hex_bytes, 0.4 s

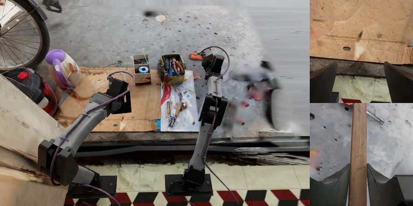R 375 874 778, 12 48 87, 87 -47 14, 26. L -163 787 427, -6 84 54, 99 0 10, 76. Camera 946, 2 86 51, 100 -2 0

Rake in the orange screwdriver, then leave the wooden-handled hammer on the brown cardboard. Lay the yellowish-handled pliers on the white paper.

67D7415128357557F6FFF8872836BC89E79B6F620E
